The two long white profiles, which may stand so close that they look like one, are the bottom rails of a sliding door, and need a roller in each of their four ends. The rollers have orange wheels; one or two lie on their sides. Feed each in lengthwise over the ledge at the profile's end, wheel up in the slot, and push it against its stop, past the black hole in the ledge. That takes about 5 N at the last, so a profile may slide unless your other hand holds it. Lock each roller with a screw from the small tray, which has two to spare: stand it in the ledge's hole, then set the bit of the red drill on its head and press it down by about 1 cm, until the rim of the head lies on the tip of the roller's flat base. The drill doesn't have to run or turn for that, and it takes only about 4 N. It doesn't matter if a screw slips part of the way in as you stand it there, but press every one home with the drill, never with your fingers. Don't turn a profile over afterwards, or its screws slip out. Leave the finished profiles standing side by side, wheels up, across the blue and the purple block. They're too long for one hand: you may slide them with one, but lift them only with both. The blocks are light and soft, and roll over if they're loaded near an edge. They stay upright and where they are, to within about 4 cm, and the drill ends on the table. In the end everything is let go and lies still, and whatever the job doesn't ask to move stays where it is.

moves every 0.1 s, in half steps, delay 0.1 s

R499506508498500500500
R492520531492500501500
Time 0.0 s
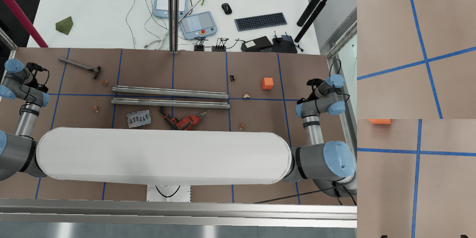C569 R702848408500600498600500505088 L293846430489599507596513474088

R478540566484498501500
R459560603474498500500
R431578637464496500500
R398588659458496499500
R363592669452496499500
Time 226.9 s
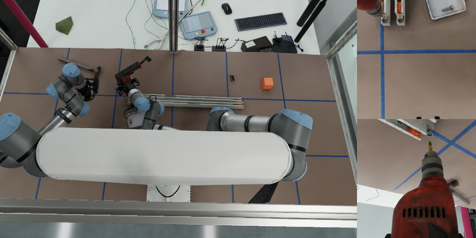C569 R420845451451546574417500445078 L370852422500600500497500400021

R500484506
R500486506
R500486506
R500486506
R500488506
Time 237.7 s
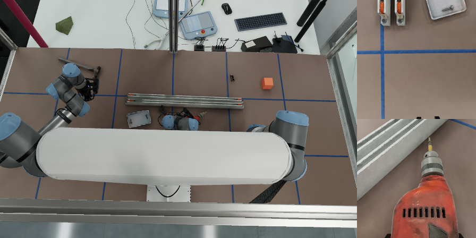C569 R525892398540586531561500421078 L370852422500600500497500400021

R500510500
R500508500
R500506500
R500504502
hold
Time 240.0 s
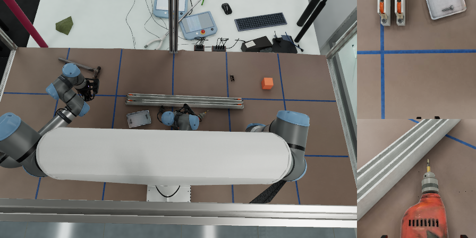C569 R525878398540586531561500421087 L370852422500600500497500400021

R502496502
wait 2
R502498502498498500500
R508500505496494498500
R515500509492488497500
R525502516486482495500
R537504522482474493500
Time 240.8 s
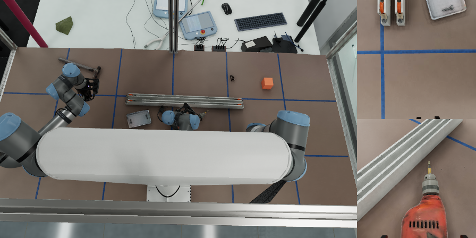C569 R526877399540587530563498423087 L370852422500600500497500400021

R546504529475466492500
R556504532469458490500
R563504538465452490500
R569502540463446490500
R575500543461442490500
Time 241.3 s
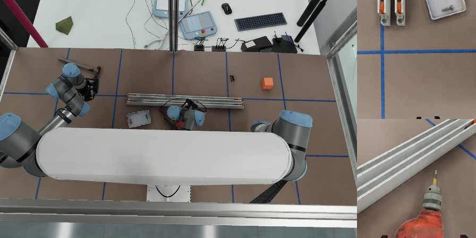C569 R533877403539589525577484438087 L370852422500600500497500400021

R577498543459438493500
R579496543459434493500
R579494543460432495500
R579492541462432496500
R577490539462432498500
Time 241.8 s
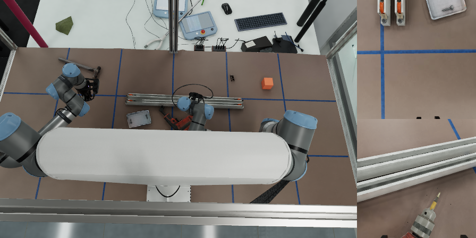C569 R543877409535592519590472467087 L370852422500600500497500400021

R574488535466434500500
R568488532468438500500
R562486528472442502500
R556488524476448502500
R547488521480454501500
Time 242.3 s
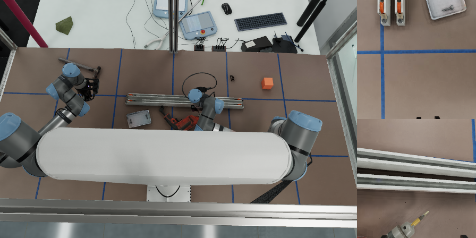C569 R554875415530595513595469507087 L370852422500600500497500400021

R539490516484464501500
R529492512488474501500
R518496507492482501500
R512498505496490500500
R508500501
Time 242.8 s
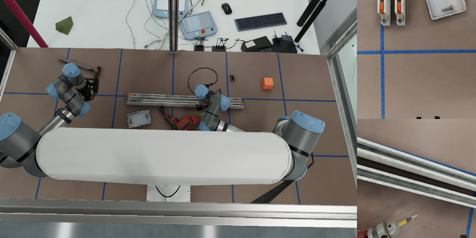C569 R559874416527596511593471524087 L370852422500600500497500400021

R504500502
hold
hold
R504500502498498500500
R508502505496494502500
R515506509494486502500
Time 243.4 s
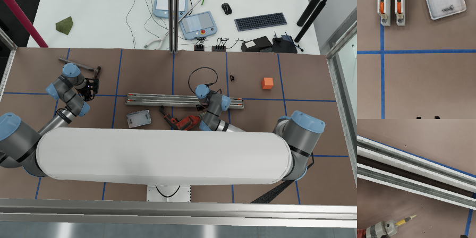C569 R559874417527596510592471526087 L370852422500600500497500400021

R523510517490478503500
R531516522486468503500
R540518527484458503500
R548520533482450505500
R555522539480442507500
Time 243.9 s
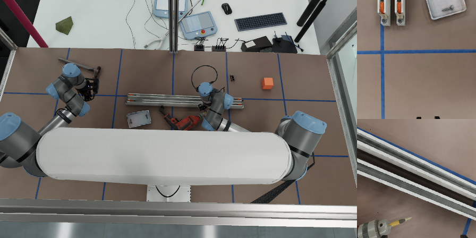C569 R563875420524597508588475541087 L370852422500600500497500400021

R563522542479436509500
R567522544479430509500
R573520545479426511500
R577520545481424511500
R579518543483422513500
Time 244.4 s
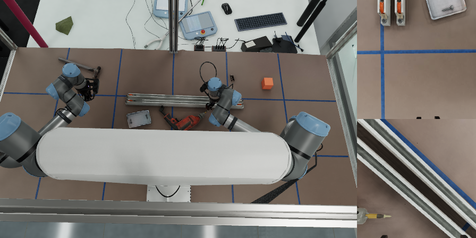C569 R571878425517598505571484568087 L370852422500600500497500400021

R581516541485420515500
R581512539485422515500
R580510535487424515500
R576508533489428515500
R572506527493434514500
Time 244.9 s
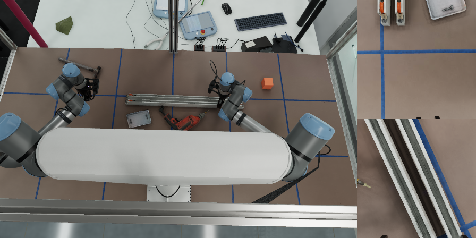C569 R583880432508600502539495592087 L370852422500600500497500400021

R566504524495440512500
R557504518497448510500
R547502515497458508500
R535502510498470506500
R524502506498482504500
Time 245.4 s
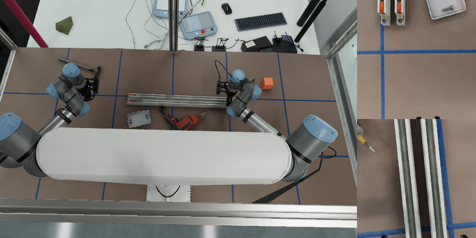C569 R592880435501600501510499600087 L370852422500600500497500400021

R514502503500490502500
R510502501
R506502502
R504502500
R504502500
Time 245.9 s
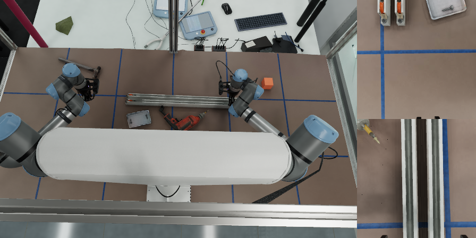C569 R593880436500600500503500600087 L370852422500600500497500400021

R504502500
R504502500
R504502500
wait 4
L517508509
L558534536
L625570568500502502500
L705606597
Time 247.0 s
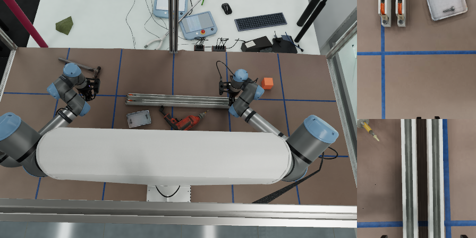C569 R594881436500600500503500600087 L374854424500600500497500400021

L684592582
L742608585
L688580558
L740592555
L687568536
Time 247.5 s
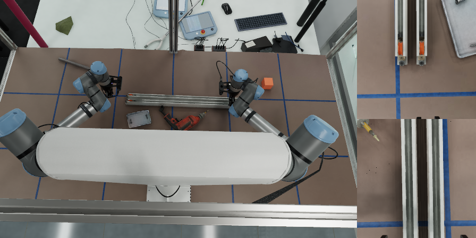C569 R594881436500600500503500600087 L402867436499600500497500400021

L728576529
L740572517
L693556510
L662544502500500498500
L604528499
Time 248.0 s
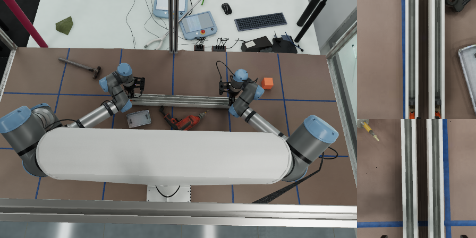C569 R594881436500600500503500600087 L433878440499600500497500400021

L564516498
L536508498
L518504499
L510502499
L506502500
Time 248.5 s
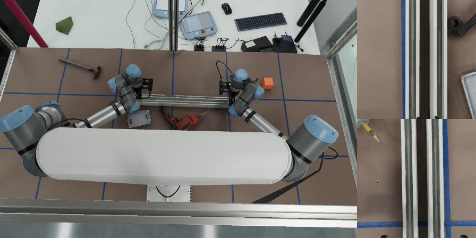C569 R594881436500600500503499600087 L444881440500600500497500400021

hold
hold
hold
hold
hold
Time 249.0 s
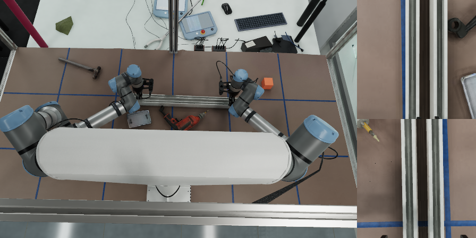C569 R594881436500600500503500600087 L444881440500600500497500400021

hold
R500504500 L498502500500500500540
R500508500 L498508500500500500540
R500512500 L498510500500500500540
R500516500 L498514500500500500540
R500518500 L498516500500500500540
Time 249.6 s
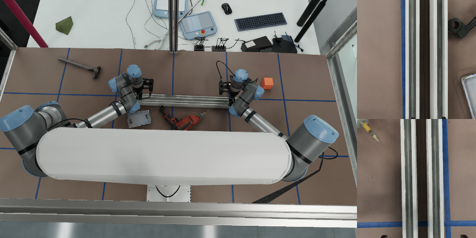C569 R594881436500600501503499600087 L444881440500600500496500400044

R500520500 L498518500500500500537
R500526500 L498526498500500500527
R498532500 L498532498500498500526
R498536500 L498536498500498500512
R498536500 L496536500
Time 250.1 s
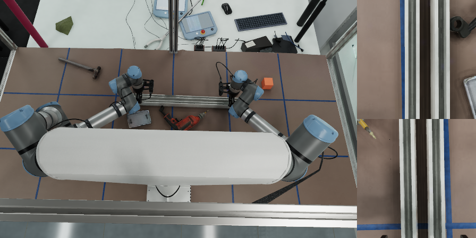C569 R594884436500600500503500600087 L445884440500600500496500400088

R500536500 L496536500
R500534500 L496532500
R500532498 L496530500
R500530498 L496528498
R500526498 L498524498
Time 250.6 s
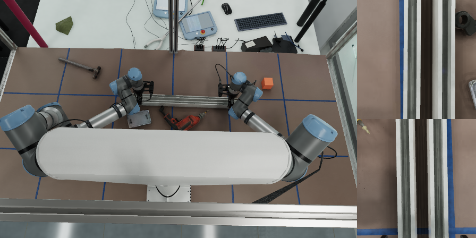C569 R594889436500600500503500600087 L444889440500600500497500400088

R500524500 L498522500
R500522500 L498520500
R498520500 L498518500
R498518500 L500516500
R498516500 L500514500
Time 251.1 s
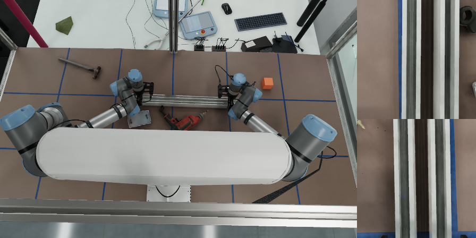C569 R594892436500600500503500600087 L444893440500600500497500400088

R500514500 L500512500
R500512498 L500510500
R500512498 L500510500
R500512498 L500510500
R500512500 L500508500
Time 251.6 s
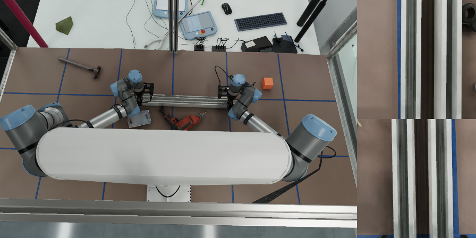C569 R594894436500600501503499600087 L444895440500600500497500400088

R500512500 L500508500
R500512500 L500508500
R500512500 L500508500
R500510498 L500508500
R500510498 L500508500
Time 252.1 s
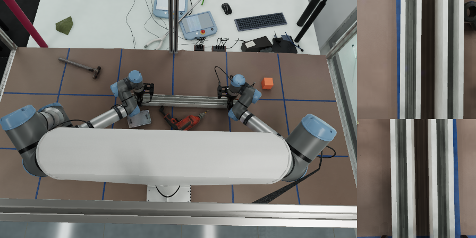C569 R594895436500600500503500600087 L444896440500600500497500400088

R500510498 L500508500
R500512500 L500508500
R500510500 L500508500
R500508500 L500506500
R498506500 L500504500
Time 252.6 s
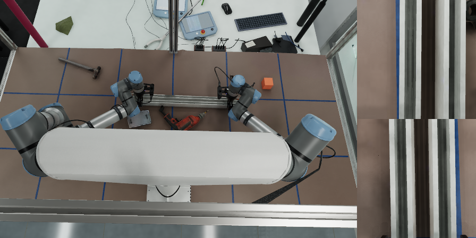C569 R594896436500600500503500600087 L444897440500600500497500400088

R498504498
R498504498
hold
hold
R500502500500500500460 L498500500500500500460
R500502500500500500460 L500500500500500500460
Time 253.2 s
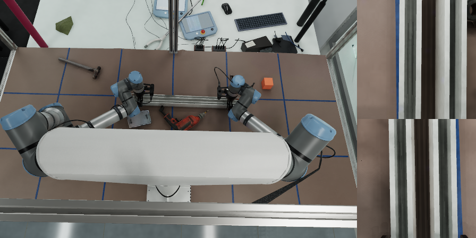C569 R594897436500600500503500600087 L444897440500600500497500400088

R500500500500500500460 L500500500500500500460
hold
R500500500500500500460 L498500500500500500460
R500500500500500500460 L498500500500500500460
R500500500500500500460 L498500500500500500460
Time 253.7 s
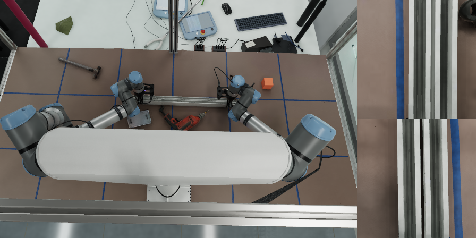C569 R594897436500600501503499600048 L444897440500600500497500400048

R500500500500500500460 L498500500500500500460
R500500500500500500460 L498500500500500500460
R500500500500500500460 L498500500500500500460
R500500500500500500460 L498500500500500500460
hold
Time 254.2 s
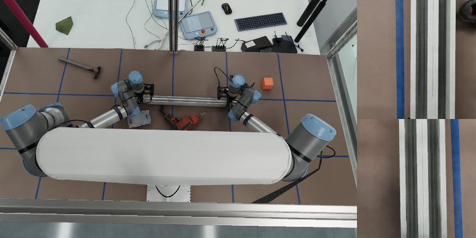C569 R594897436500600501503499600043 L444897440500600500497500400044

R500488500 L498488500
R500476500 L498476500
R500468500 L500466500
R502458500 L500458500
R502452500 L500452502
R502450500 L500450502
R502448500 L500448502
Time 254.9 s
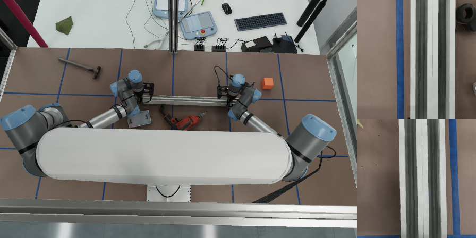C569 R594893435500600500503500600043 L444893440500600500497500400044

R502454500 L500454502
R502454500 L500452500
R502452500 L500452500
R502450500 L500450500
R502448500 L500448500
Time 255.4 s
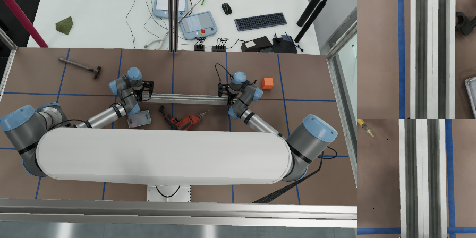C569 R594886435500600500503500600043 L444886440500600500497500400044

R502452498 L500452500
R499456492 L497456492
R497460484 L495458484
R496460476 L494460476
R494462472 L492460472
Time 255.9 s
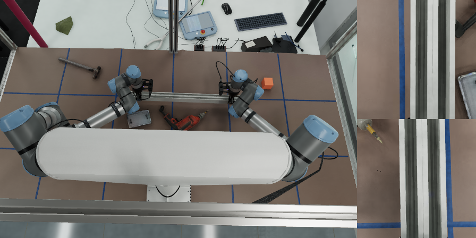C569 R593880434500600500503500600043 L444880438500600500497500400044

R494464472 L492464472
R494472468 L492472468
R492480462 L490480465
R491488458 L489488459
R491494454 L489494455
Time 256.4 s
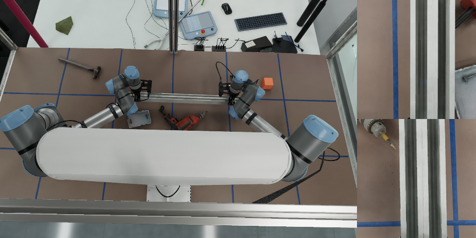C569 R592875430500600500503500600043 L442875434500600500497500400044

R491496452 L489496453
R491498452 L489498453
R491498452 L489498453
R491498452 L487498453
R489498453 L487498453
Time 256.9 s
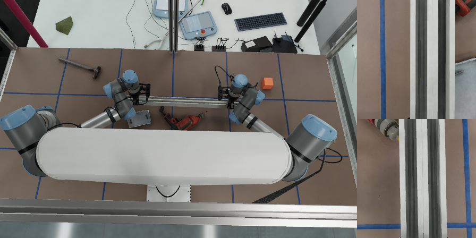C569 R590874423500600500503500600043 L441875427500600500497500400044

R489498453 L487498453
R489500453 L487498451
R491500452 L489500453
R491500452 L489500453
R491500452 L489500453
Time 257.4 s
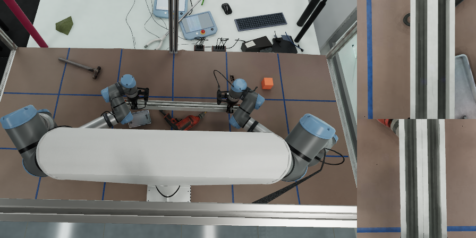C569 R588874416500600500503500600043 L439875420500600500497500400044

R491498452 L489498453
R491498452 L489498451
R489498453 L487498451
R489498455 L489498453
R489500455 L487500453
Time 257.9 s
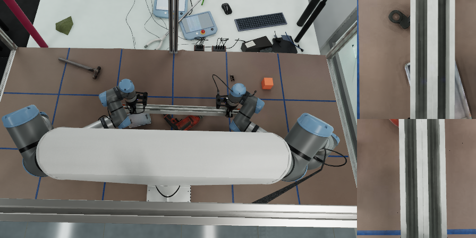C569 R586874408500600500503500600043 L437875412500600500497500400044

R491500452 L489500453
R491500452 L489500451
R491498452 L489500451
R491498452 L489498451
R491498454 L489498453
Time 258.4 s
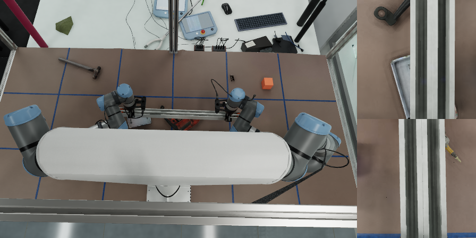C569 R585875402500600500503500600043 L435875405500600500497500400044

R489498455 L489498453
R489498455 L489500453
R489498453 L489500453
R489498453 L489500453
R489498453 L489500451
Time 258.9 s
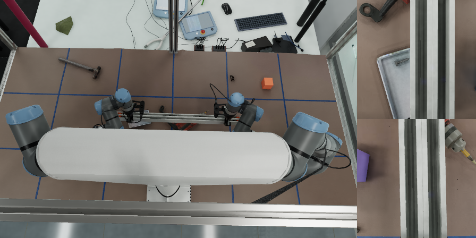C569 R583874395500600500503500600043 L433875398500600500497500400044

R491498454 L489498453
R489498455 L489498453
R489498455 L489498453
R489500453 L489498453
R491500452 L489498451
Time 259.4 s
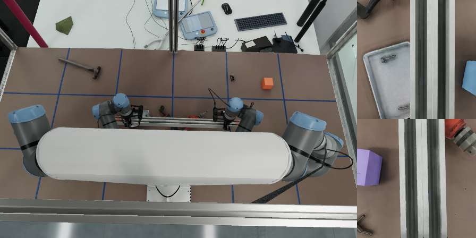C569 R581874387500600500503500600043 L431875390500600500497500400044

R491500452 L489500451
R491498454500498500490 L489500451
R491498454 L489500453
R491500454 L489500453
R489500453 L489500453
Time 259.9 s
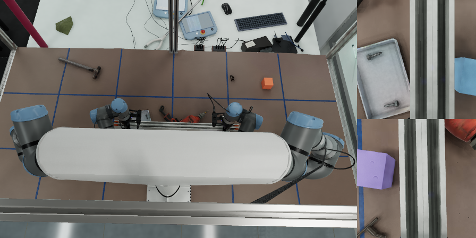C569 R579875380500600500503500600043 L430875384500600500497500400044

R489500453 L489502453
R489502453 L489502453
R489500455 L489502455
R489502457 L489502457
R491504458 L489504459
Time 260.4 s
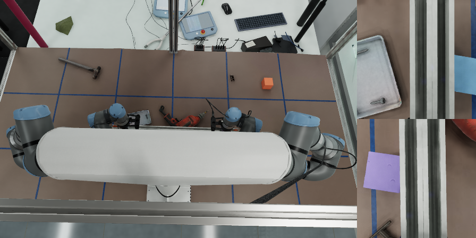C569 R578875373500600500502500600043 L428875377500600500497500400044

R491504460 L491504460
R492504462 L492506462
R492504466 L492506466
R494504468 L492504470
R494504472 L494504474
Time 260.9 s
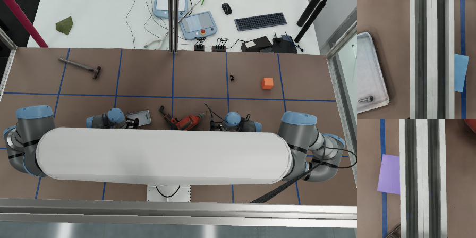C569 R576876368500600500502500600043 L426876371500600500497500400044

R494504476 L494504476
R497504478 L495504478
R497504480 L497504480
R497504482 L497504482
R497502484 L497504484
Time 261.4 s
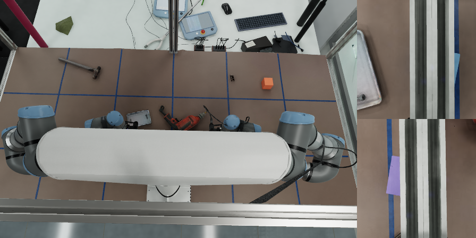C569 R575877364500600500502500600043 L425876367500600500497500400044

R497502484 L497504486
R497502486 L497502486
R499502488 L497502488
R499502490 L497502490
R499500490 L499502490
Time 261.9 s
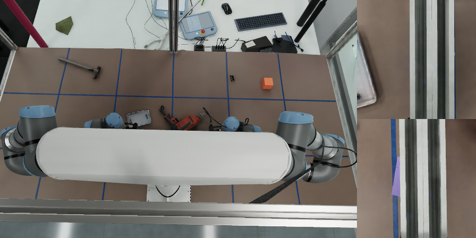C569 R575877362500600500502500600043 L425877365500600500497500400044

R499500492 L499502492
R499500492 L499502492
R499500492 L497502492
R499500492 L497502492
R499500492 L497502492
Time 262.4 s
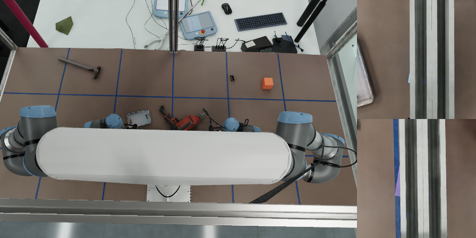C569 R574878360500600500502500600043 L425877364500600500497500400044

R499500492 L497502492
R499500492 L499502492
R499500492 L499502492
R499500492 L499502492
R500500494 L500500494
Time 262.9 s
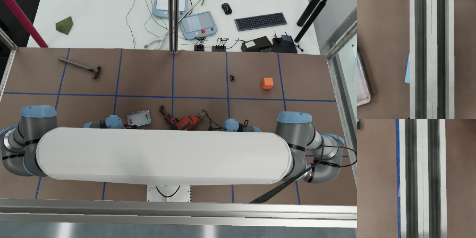C569 R574878359500600500502500600043 L424878362500600500497500400044

R500500496
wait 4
R500504500 L500504502
R500508500 L500508502
R500510500 L500512502
R500514500 L500514504
R500514500 L500514504
